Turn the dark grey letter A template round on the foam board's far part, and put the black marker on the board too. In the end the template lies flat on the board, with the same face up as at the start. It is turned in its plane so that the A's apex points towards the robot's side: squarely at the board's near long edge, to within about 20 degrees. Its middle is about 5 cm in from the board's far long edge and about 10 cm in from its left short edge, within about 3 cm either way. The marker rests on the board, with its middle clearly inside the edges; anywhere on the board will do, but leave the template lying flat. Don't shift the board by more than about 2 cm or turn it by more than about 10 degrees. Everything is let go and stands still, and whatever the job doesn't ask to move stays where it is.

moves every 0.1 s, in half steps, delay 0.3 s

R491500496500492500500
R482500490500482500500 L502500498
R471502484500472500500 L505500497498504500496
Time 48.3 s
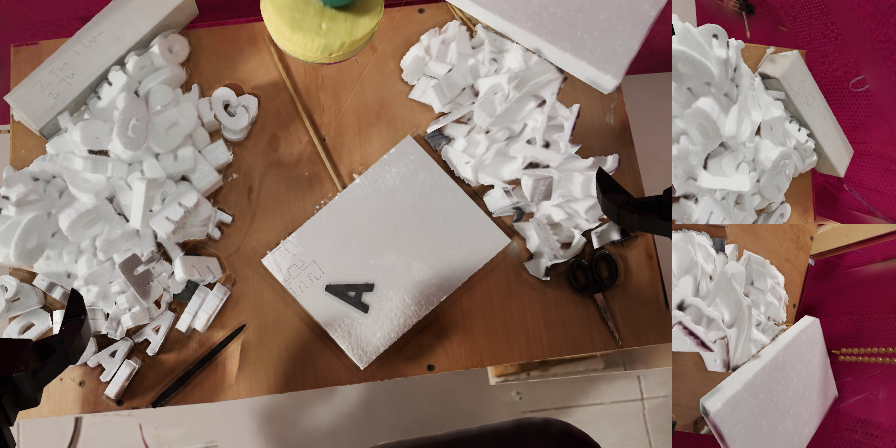C577 R578723326460558571588502548094e607709208 L418723289503558582600499497095e449711171

R463502480500466498500 L505500497496506501500e475490495
R460504477498462498494 L505500495494506501491
R456506474498462500494e554468514 L506500493494508501492
R456508474498462500492 L512498492494510501489
R457510472498462498495 L512500490493510503492
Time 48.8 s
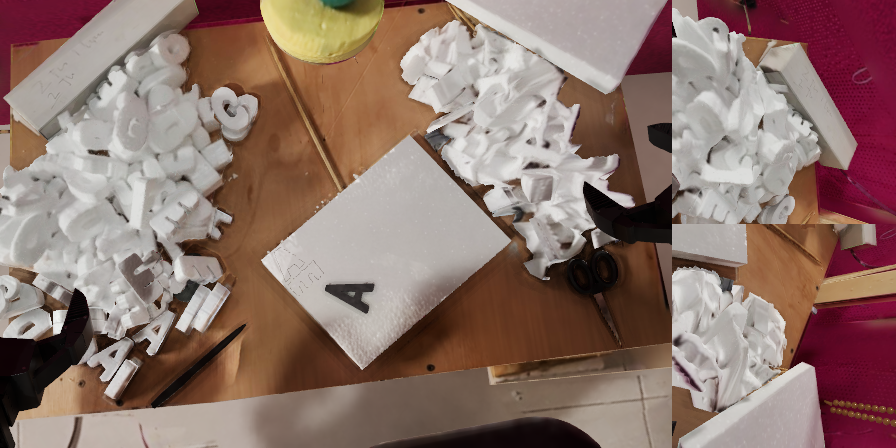C577 R571722323445558560574501567094e614705208 L419723288505560580600499494092e446710171

R452508474500462500495 L515500489493510503489
R450510473500462500500 L519504488494510501492
R452510474497462495495 L521504488494510501490
R454510474496462491500 L521504486494508501493
R454508478497464487495 L521504486494508501491
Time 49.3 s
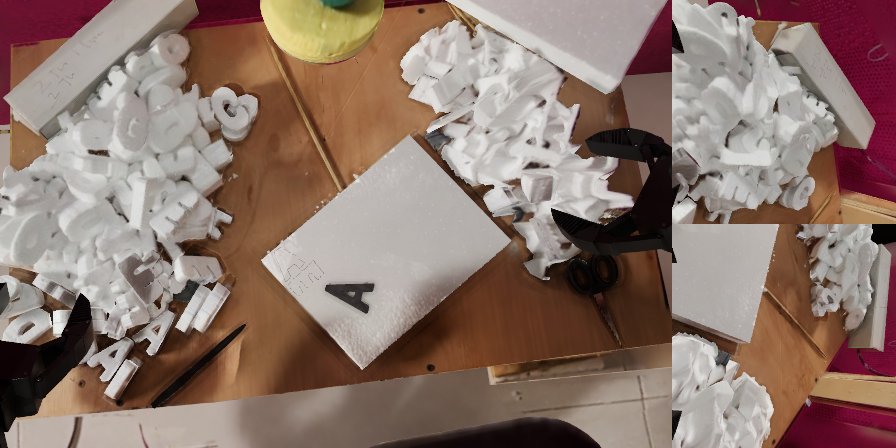C577 R558723316427558537546501589085e625698214 L422723286511564576599499486077e439708170

R456510476495466483500 L523506487494510501493e476482487
R456508476498466481500 L523508487494510501490e476480487
R456510476498466481500 L515506485493508503493
R456512476500466480500 L517506485493508503490
R456510478502466480500 L519506488493510503493
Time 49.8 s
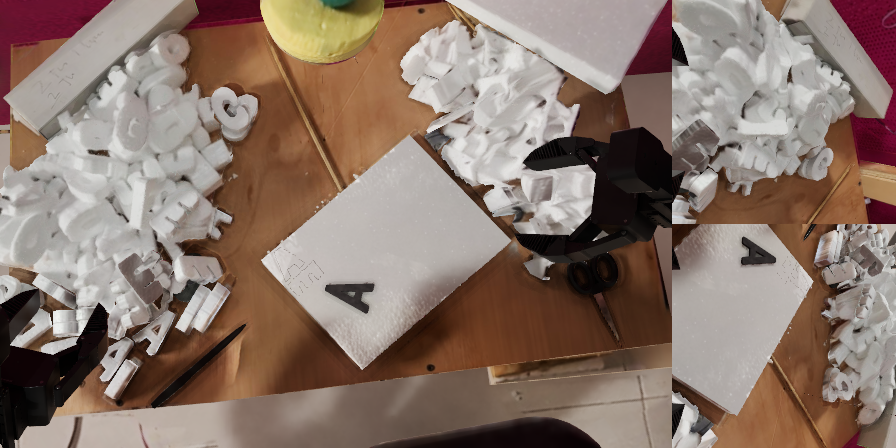C577 R546726309426567510514501599080e633692231 L428725283517568571597499478065e435704167

R456510476502466482495 L521510486494510501490
R457512479502466480495 L521510486494510501493
R459514479504464480500 L521510486493510503491
R457512479506464483500 L521510488495508503493
R457512479506466483500 L519510488496508501492
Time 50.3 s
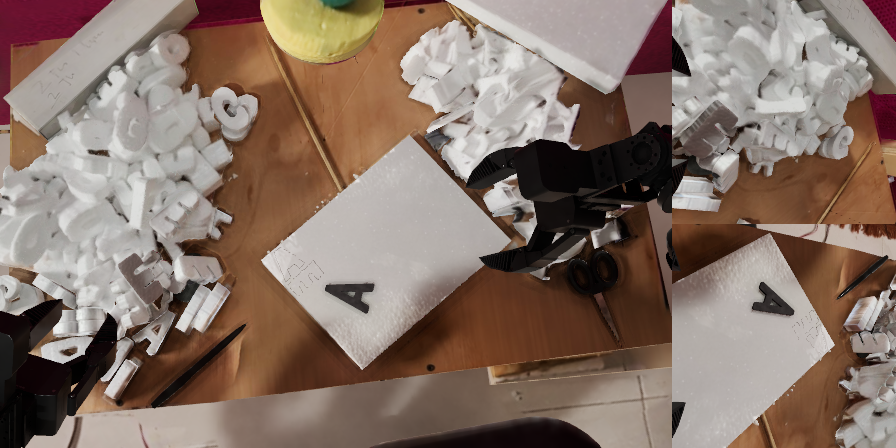C577 R535728303440579489484501599077e633686253 L432727279521573565595499470052e431701166

R457512479508466483500 L517508489496508501494e480484496
R459514479510466484500 L514508491495508503500e478484497
R459514479510464484500 L510506492495506503500
R461516480510464484500 L512506492496506501500
R463516482511466486500 L512506492496506501500
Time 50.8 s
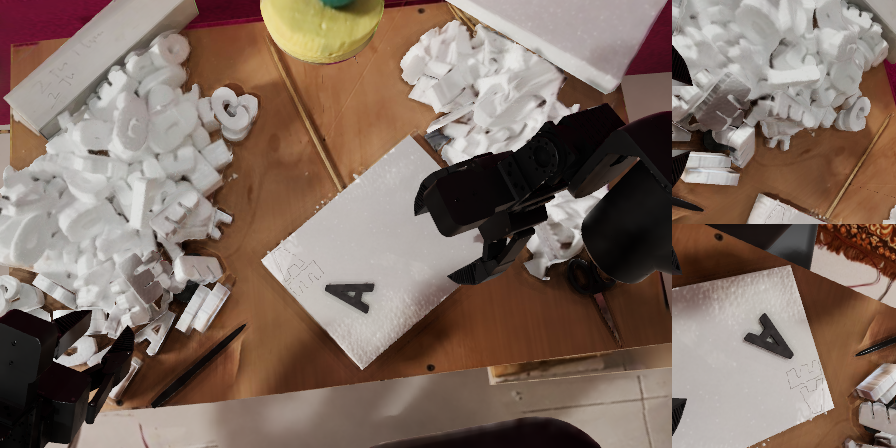C577 R526732299457588479457501590075e623686269 L437729276525575561593499464042e427698164

R467516483513466486500 L512506492
R469516483513466486500e453474549 L511506494498504502500
R469516483513466486500e455468550 L509506494e484486497
R472516488517466487500 L507504495498504502500e484484497
R474518486517466489500 L501502494
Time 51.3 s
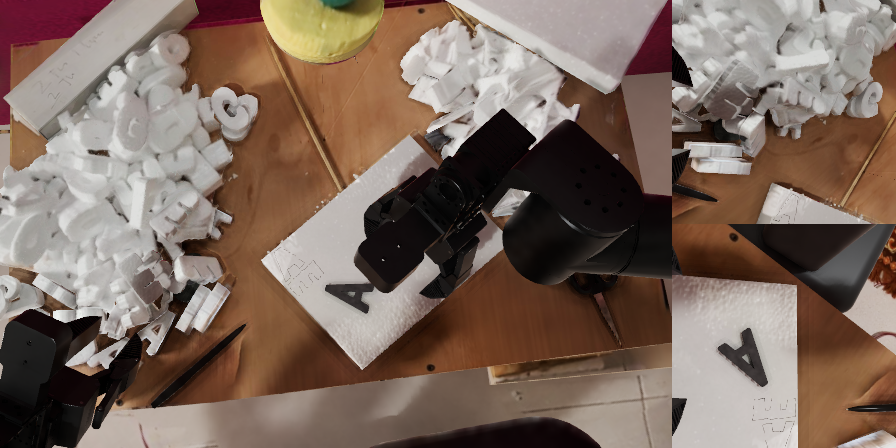C577 R516736293479595478428500570075e609685281 L439730274526578557591499459040e424696164

R478518487514468491500 L503504497498502502500
R485510493509480494500e474470527 L502502498
R489508494509482496500e478464528 L502500498
R490508500511480494500 L502502498
R489510494509482496500 L504502499500502500500e488488498
